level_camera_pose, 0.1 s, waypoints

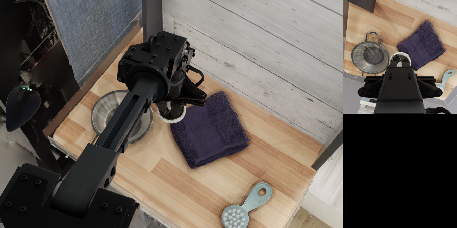R -1 663 314, 0 100 1, 97 0 -25, 12. Camera 764, 0 91 41, 100 0 0
R500666328500600501597500475012

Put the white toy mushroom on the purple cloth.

R508669327501600500596499473000
